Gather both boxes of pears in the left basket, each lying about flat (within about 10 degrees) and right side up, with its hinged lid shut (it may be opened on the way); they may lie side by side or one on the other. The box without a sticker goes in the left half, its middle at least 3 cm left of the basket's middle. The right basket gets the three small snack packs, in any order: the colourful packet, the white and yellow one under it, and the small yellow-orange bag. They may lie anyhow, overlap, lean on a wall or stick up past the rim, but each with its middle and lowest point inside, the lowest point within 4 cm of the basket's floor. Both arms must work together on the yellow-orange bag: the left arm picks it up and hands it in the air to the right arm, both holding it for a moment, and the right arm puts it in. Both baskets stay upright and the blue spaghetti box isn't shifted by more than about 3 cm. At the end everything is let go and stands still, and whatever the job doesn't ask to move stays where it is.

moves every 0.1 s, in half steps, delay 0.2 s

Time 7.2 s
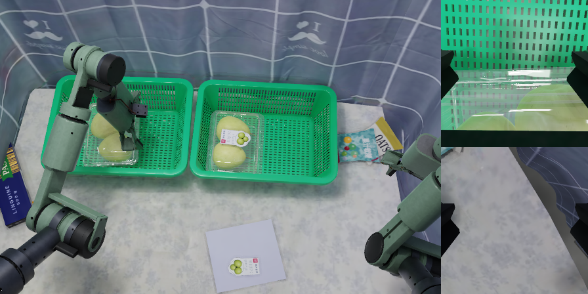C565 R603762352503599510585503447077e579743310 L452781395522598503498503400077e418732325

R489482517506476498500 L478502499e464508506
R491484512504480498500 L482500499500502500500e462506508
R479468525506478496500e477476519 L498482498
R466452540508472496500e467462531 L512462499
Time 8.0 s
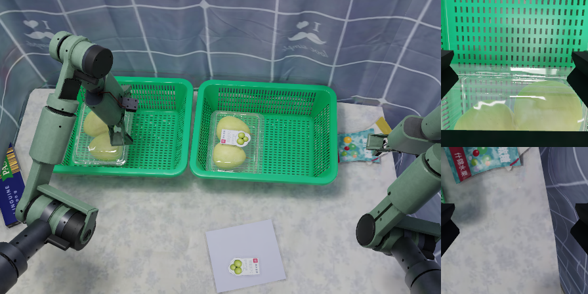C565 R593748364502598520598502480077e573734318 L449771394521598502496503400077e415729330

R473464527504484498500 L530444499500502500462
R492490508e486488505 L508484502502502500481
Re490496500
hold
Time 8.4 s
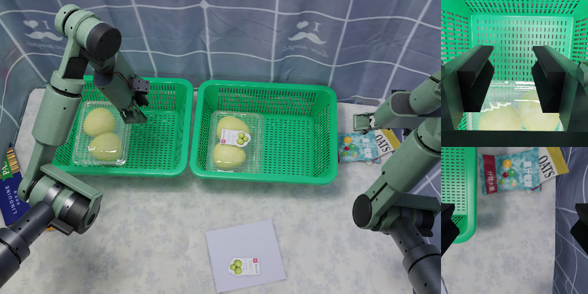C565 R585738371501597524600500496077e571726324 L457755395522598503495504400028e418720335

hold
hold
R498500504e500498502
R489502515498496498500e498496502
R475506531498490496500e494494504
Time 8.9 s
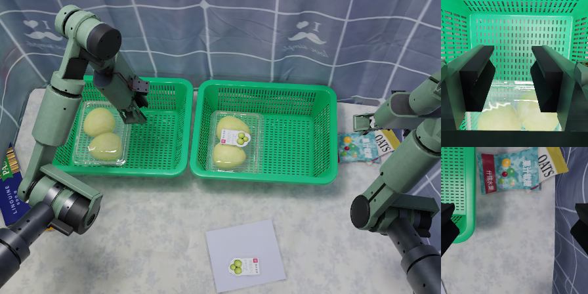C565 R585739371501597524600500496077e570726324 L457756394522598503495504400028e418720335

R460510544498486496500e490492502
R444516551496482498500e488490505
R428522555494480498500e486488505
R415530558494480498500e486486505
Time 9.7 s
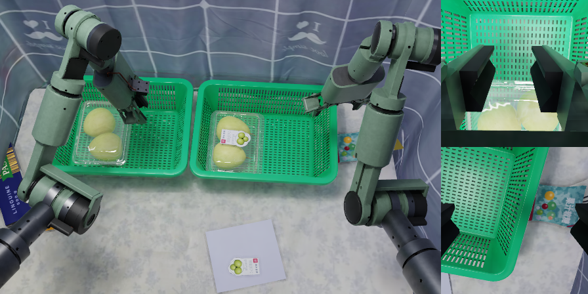C565 R560748390498599517599499517077e566722325 L457756394522598503495504400028e418720335

R392562509486490507500e484484505
R400560496486492507500e486484505
R409558488486494507500e486488503
R427554483486498507500e488490503
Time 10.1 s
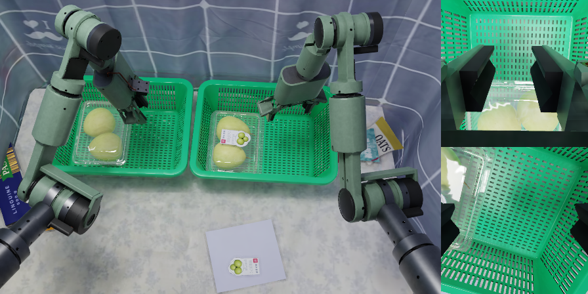C565 R537761393493600507597505525077e562719326 L457756394522598503495504400028e418720335

R441544483488500505500e492492502
R461532486492502502500e494494502
R478518491496500502500e496498500
R490506496e498498500
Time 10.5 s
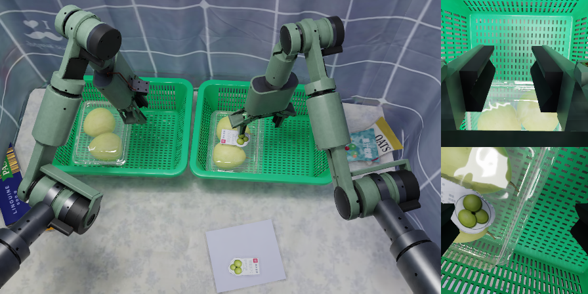C565 R522772390489599497596512525077e560717327 L457756394522598503495504400028e418720335

hold
hold
hold
hold
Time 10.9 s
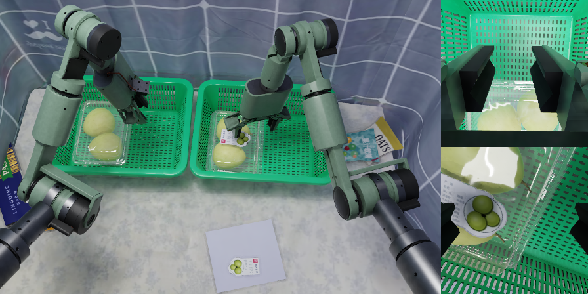C565 R520773389488599496596513525077e560717327 L457756394522598503495504400028e418720335

R500516500e502506498
R500542500e504516492
R500546500e504518490
R502526498e504510496
R500506498
hold
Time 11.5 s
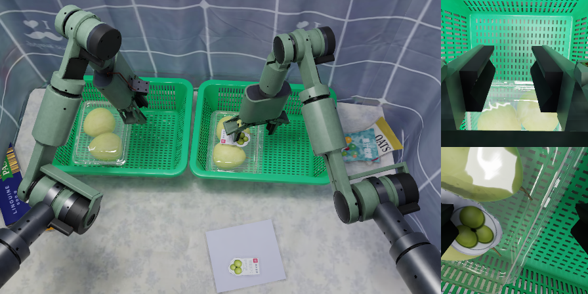C565 R520779390488599497596513525077e560719326 L457756394522598503495504400028e418720335

hold
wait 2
R502504498
R502506498
R506504500
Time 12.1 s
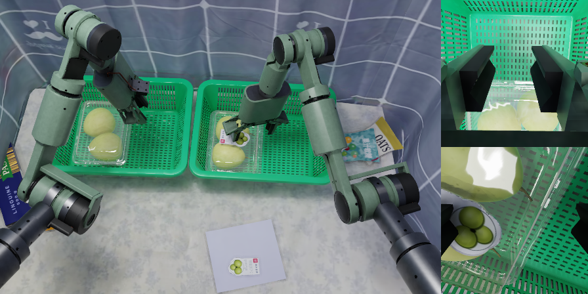C565 R519779390487599497596513526078e561719326 L457756394522598503495504400028e418720335

R510504500
R516504499
R520502499
R526504501
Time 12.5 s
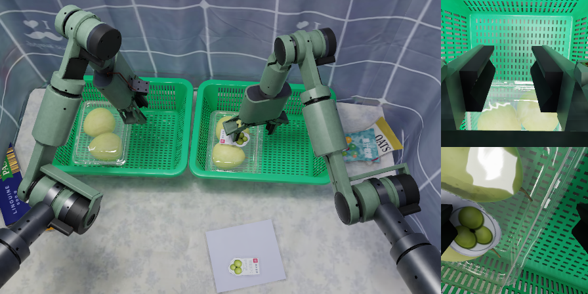C565 R520779390486599497596514526078e561720325 L457756394522598503495504400028e418720335

R528504501
R528504501
R530504501
R530502501
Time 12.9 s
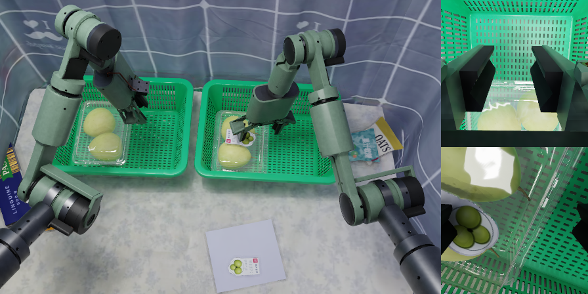C565 R524779390486599497596514526079e564721325 L457756394522598503495504400028e418720335

R528504501
R530504501
R528502501
R528504503
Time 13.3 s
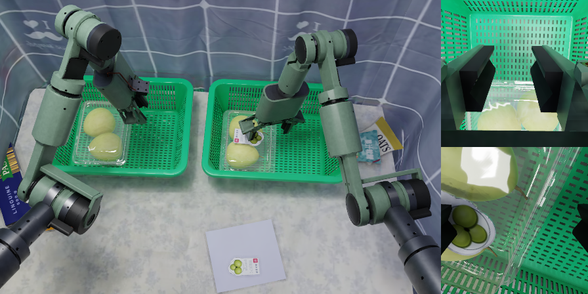C565 R529779390486599497596514526079e567723325 L457756394522598503495504400028e418720335

R528504503
R530504501
R530504501
R530502501
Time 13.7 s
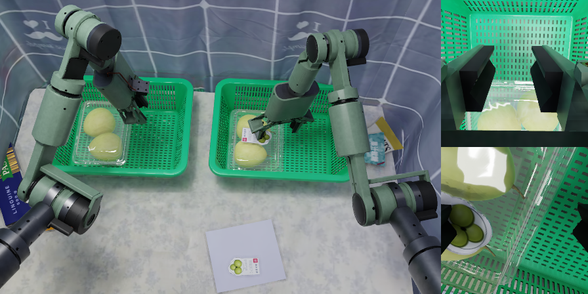C565 R535779391486599497596514526079e570724326 L457756394522598503495504400028e418720335

R530502501
R526504501
R522504501
R518484499502490500480
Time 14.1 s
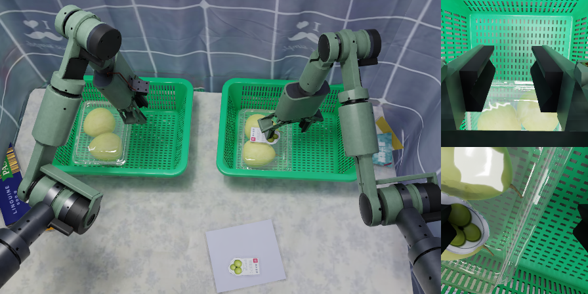C565 R540779391486599497596514526079e573725326 L457756394522598503495504400028e418720335

R514462497506480500480
R522458497512472499470
R532458495514468501486
R532460495514468501482
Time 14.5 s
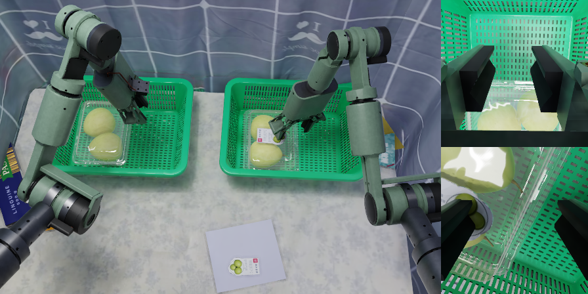C565 R545775390487599499592512536054e577725326 L457756394522598503495504400028e418720335

R530464495516466501487
R528466495516466501479
R530468495514466501490
R528470495514466501487
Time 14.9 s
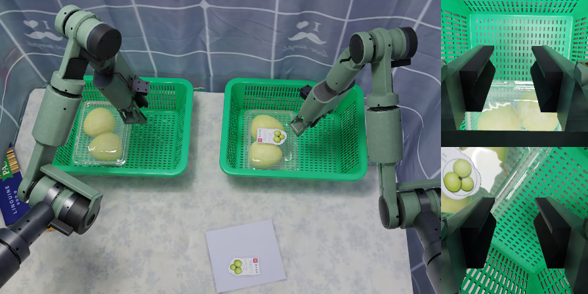C565 R551767389485599507580508560027e584728325 L457756394522598503495504400028e418720335

R524472495514466501494e526510493
R522474495514466501500e526510493
R520476497516468503500
R518478497516466501500
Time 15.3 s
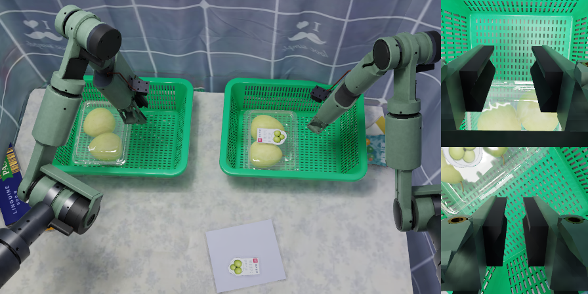C565 R556760388482597513560500580012e591730324 L457756394522598503495504400028e418720335

R518482497514466501500
R510490498508482502500
R504500500
R500504500
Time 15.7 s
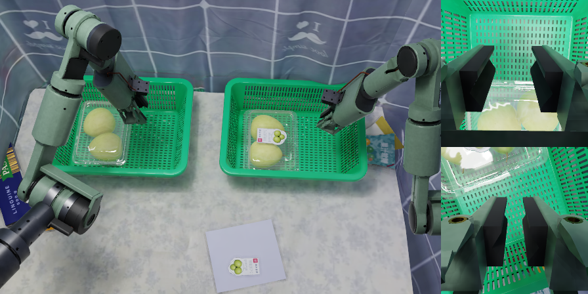C565 R560756388476595519539492592012e597732323 L457756394522598503495504400028e418720335

hold
R500500500
hold
hold
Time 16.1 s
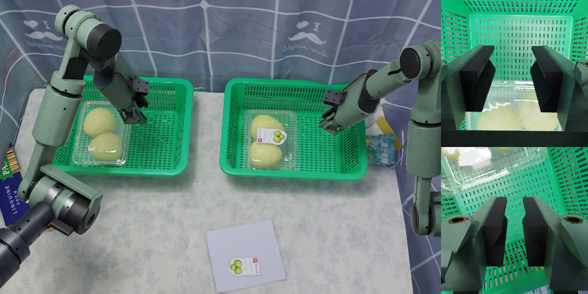C565 R560756388476595519538491592012e598732322 L457756394522598503495504400028e418720335

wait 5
R500502500500500500540
R500502500500500500540
R500500500500500500540
R500500500500500500535
R500500500500500500523
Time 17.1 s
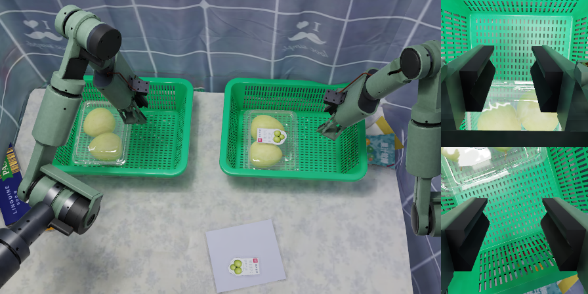C565 R560756388476595519539491592046e598732322 L457756394522598503495504400028e418720335

R500500500500500500514
R500500500500500500505
hold
hold
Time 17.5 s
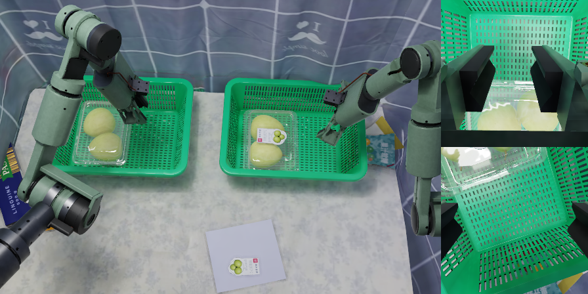C565 R560756388476595519538491592074e598732322 L457756394522598503495504400028e418720335

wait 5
R498502504498504500500e494500500
R493504514494518504500e478496505
R485508527488534507500e458492508
R477516531482546507500e438484511
R467524529478552505500e426480511
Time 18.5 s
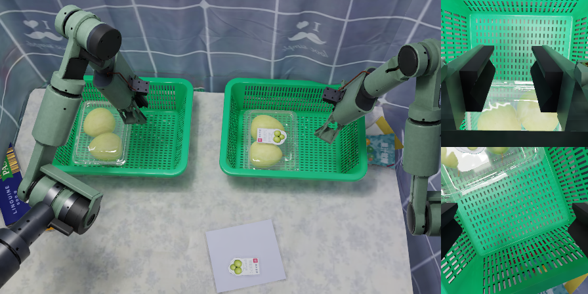C565 R559757390476595518548495588074e595731323 L457756394522598503495504400028e418720335

R459534520474554503500e418476508
R454540508474552499500e416474504
R454544494472550495500e418474502
R449540482474542493500e424472497
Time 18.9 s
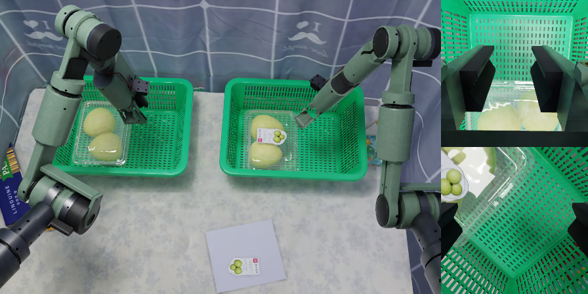C565 R553764395480597510579510561074e580727325 L457756394522598503495504400028e418720335

R453534478480532491500e436476497
R463526478484522491500e452482494
R479514485492510494500e472488497
R490504494e488496499
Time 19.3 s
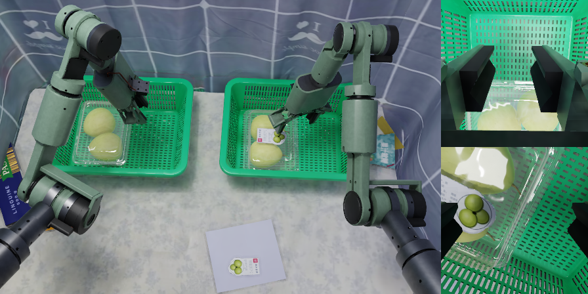C565 R543772391487599498593513533074e565722325 L457756394522598503495504400028e418720335

hold
hold
hold
hold
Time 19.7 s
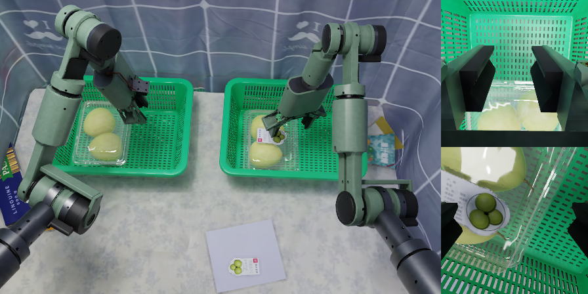C565 R541773390488599496594513530074e562721324 L457756394522598503495504400028e418720335

R500516500e502504498
R502544502e506516492
R502548502e506518492
R500526498e504508496
R500506500
hold
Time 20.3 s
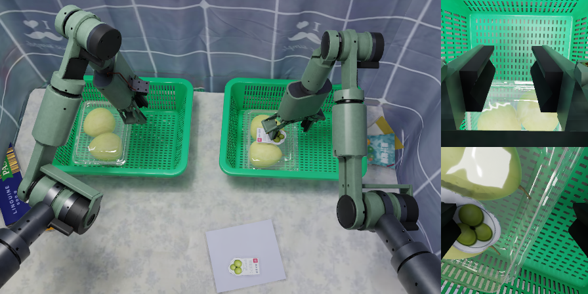C565 R541779391488599497594513530076e563723323 L457756394522598503495504400028e418720335

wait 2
R500502498498502500500
hold
R506502500
R510502500
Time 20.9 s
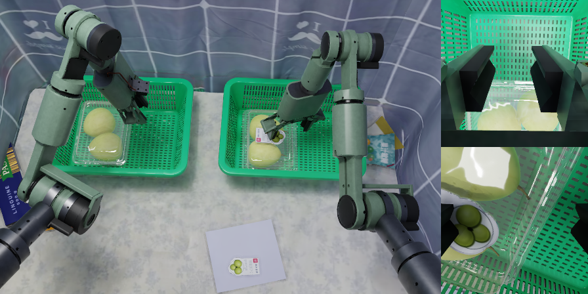C565 R541779391487599496595513530077e563723323 L457756394522598503495504400028e418720335

R516502499
R520502501
R524502503e526506507
R528502503500502500500e530506507
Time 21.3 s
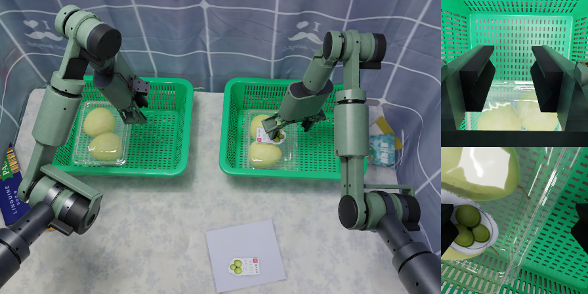C565 R542779391487599496595514529077e564723323 L457756394522598503495504400028e418720335

R530502503
R528504503
R528502503498502498500
R528502503
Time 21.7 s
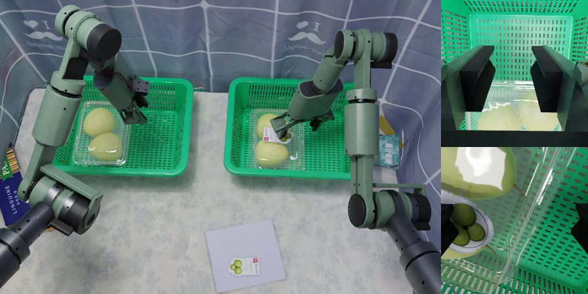C565 R547779391486599496595515529077e569724324 L457756394522598503495504400028e418720335

R528502503
R528502503
R530504501500502500500
R530504501
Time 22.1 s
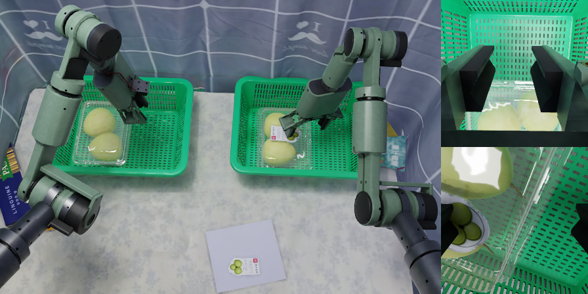C565 R552779392486599495595514528078e572724325 L457756394522598503495504400028e418720335

R526502501
R522502501
R528468497504492500470
R538432494508482500470
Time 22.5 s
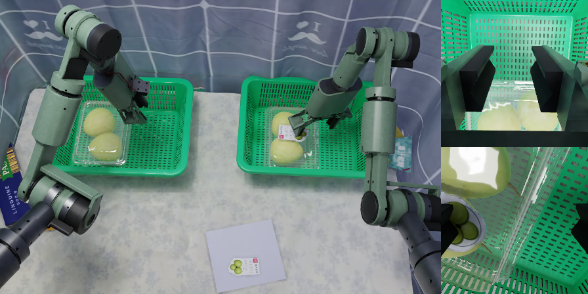C565 R557779392486599496595515528078e575725326 L457756394522598503495504400028e418720335

R546428492512474501460
R552434490514468501471
R550442492516468501477
R544450492516468501488
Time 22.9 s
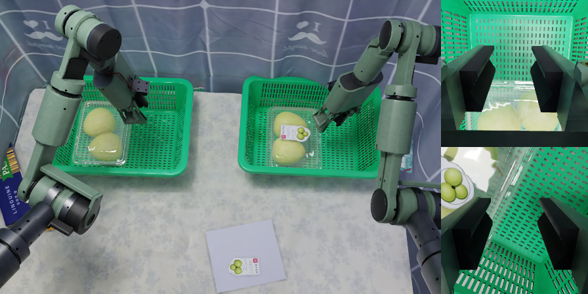C565 R567767391486599500589512543030e580725326 L457756394522598503495504400028e418720335

R538458492514466501494
R534464494514466501500
R518480497508482502500
R506496500
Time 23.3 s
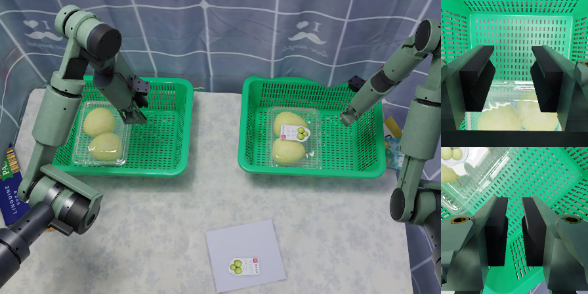C565 R575757389484598508575507566011e589726327 L457756394522598503495504400028e418720335

R500502500
R500504500
R500500500
R500500500
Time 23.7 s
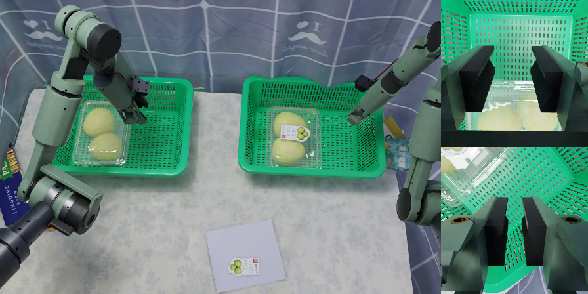C565 R577755389483598510571505570011e591726327 L457756394522598503495504400028e418720335

hold
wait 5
R500500500500500500540
R500500500500500500540
R500500500500500500540
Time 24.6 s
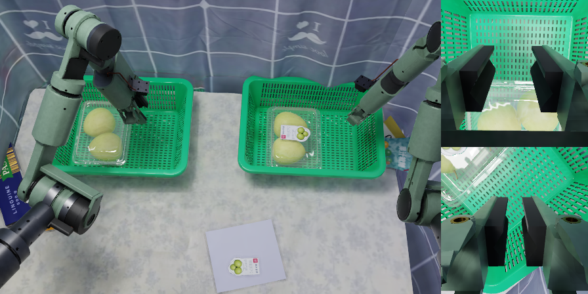C565 R577756389483598510571505570015e591726327 L457756394522598503495504400028e418720335

R500500500500500500537
R500500500500500500524
R500500500500500500514
R500500500500500500505
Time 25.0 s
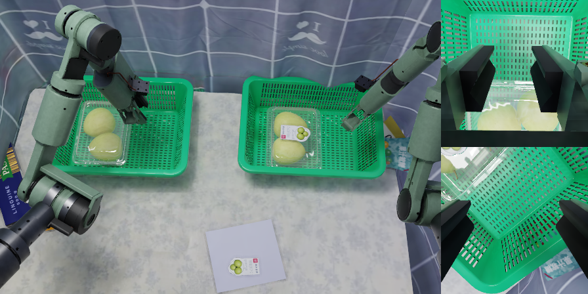C565 R577756389483598510571505570066e591726327 L457756394522598503495504400028e418720335

hold
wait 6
R494504504498504500500e492498500
R481512513494518502500e470496501
R463526520490532504500e444492503
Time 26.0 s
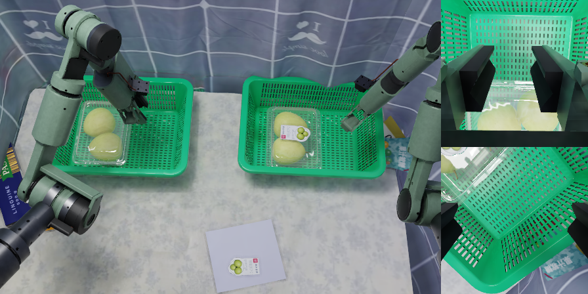C565 R577756389483598509572505570074e590726327 L457756394522598503495504400028e418720335

R447538520486538505500e424486499
R439548515484540501500e416482498
R430552505482538497500e412478494
R434548495482530495500e422478494
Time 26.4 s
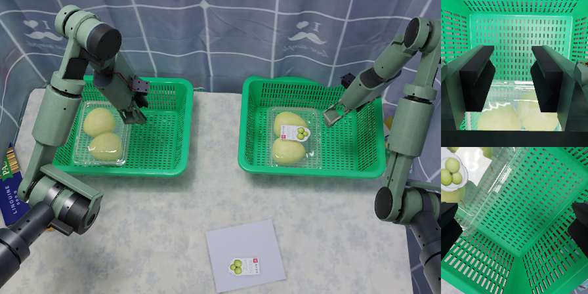C565 R569763393483598505586512549074e579724327 L457756394522598503495504400028e418720335

R445540488486522495500e440482493
R466524492492512494500e464490494
R486510497e486496497
hold
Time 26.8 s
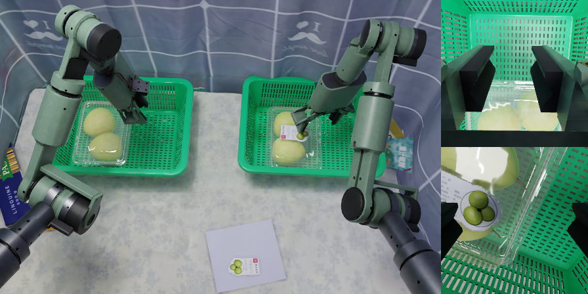C565 R557772392487599496595513528074e565721325 L457756394522598503495504400028e418720335

hold
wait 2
R500514500e502508496
R500542500e505520488
R502548500e505522488
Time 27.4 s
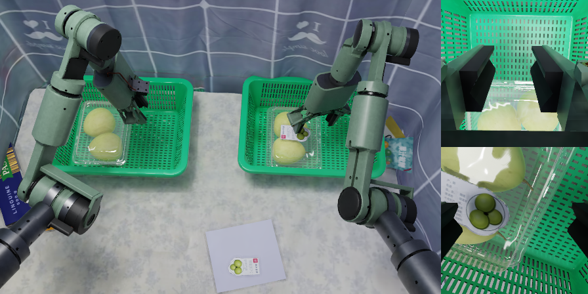C565 R556773392488599496595512527074e563720325 L457756394522598503495504400028e418720335

R502526498e502512492
R500504500
R500502500
hold
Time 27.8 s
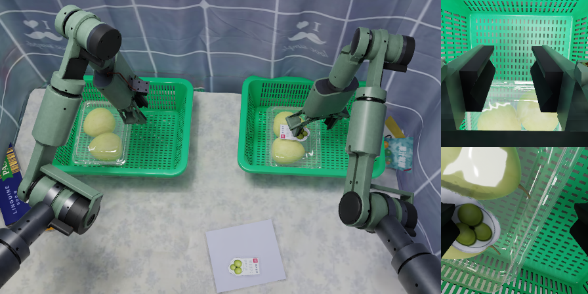C565 R556779392488599496595513527076e564722324 L457756394522598503495504400028e418720335

hold
R498486500502492500500
R496472500504484500500
R488462501506476500500
R480460501508468498500
R476472499506470498493e506500504
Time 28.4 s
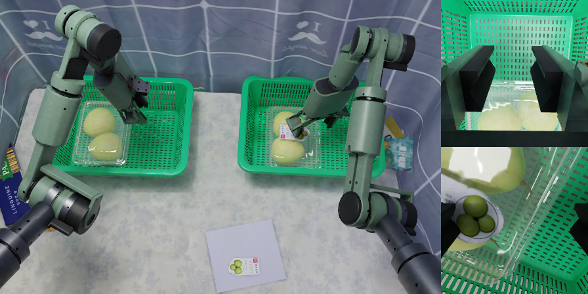C565 R555776392488599497593512535076e564722324 L457756394522598503495504400028e418720335

R474484499506472498493e510504504
R484492501506478498495
R480496501504480500500
R474498501504474500500
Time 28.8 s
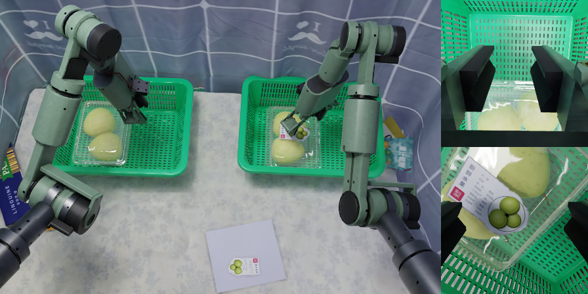C565 R550771392490600499583508555069e564722324 L457756394522598503495504400028e418720335

R478498501504478500500
R476496499506478500495
R474496499506474498495
R478498499504480498495e508504502
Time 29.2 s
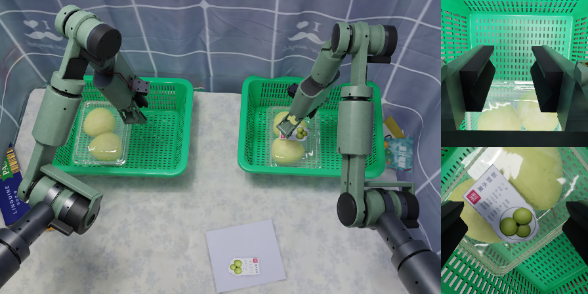C565 R546770392490600501572506569068e563722324 L457756394522598503495504400028e418720335

R478498499504480500495e512506501
R476498501506474498500
R480498501506478498500
R480498501504480500500
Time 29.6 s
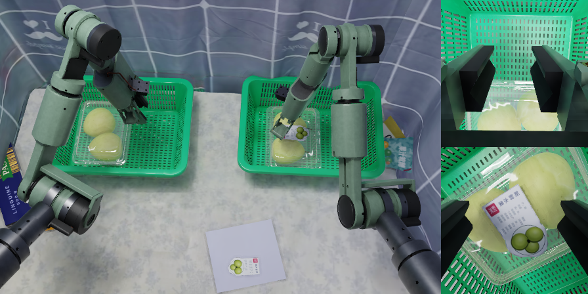C565 R540769392491600503559502581062e563723324 L457756394522598503495504400028e418720335

R478498499504478500500
R478496501506480500500
R486500501502488500500
R488498501502488498493e510500506
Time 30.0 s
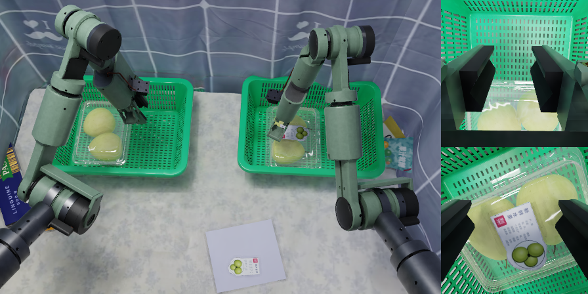C565 R536769392491599505544499590060e562723323 L457756394522598503495504400028e418720335

R486498499504484498493e510502504
R486498501504484500495
R486500501502488500500
R490498500502490500500
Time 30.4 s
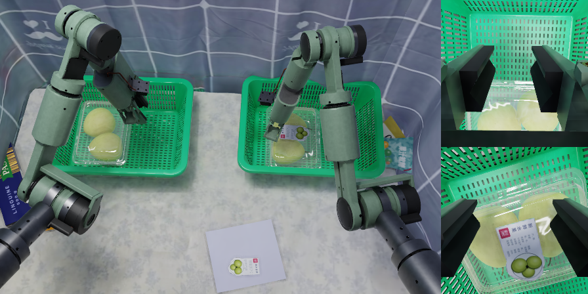C565 R533768392491599507534497594053e562723323 L457756394522598503495504400028e418720335

R490498500502490500500
R490498500502490500500
R490498500502490500500
R492500498502492498500
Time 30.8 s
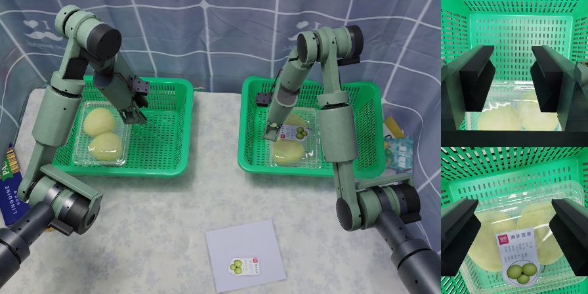C565 R531768392490599508527495596052e562723323 L457756394522598503495504400028e418720335

R492500498502492498500
R494500500502494500500e510502504
R494498500502494500500e512500505
R496498500502494500500
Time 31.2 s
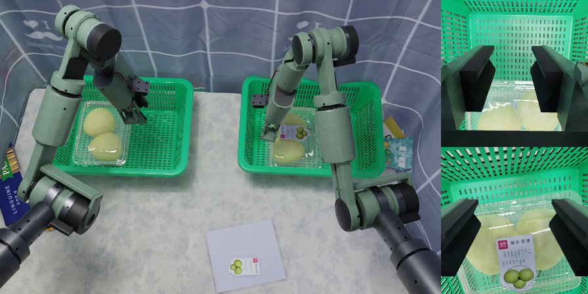C565 R528768392490599509520493598052e562723323 L457756394522598503495504400028e418720335

R496500500500496500500
R496500500500496500500
R496500500
R496500500502496500500
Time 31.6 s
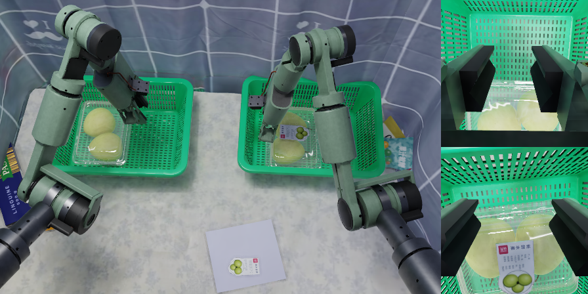C565 R527768392490599509516493598052e563723324 L457756394522598503495504400028e418720335

R496500500
R496500500500496500500
R496498500500494500500
R496498500
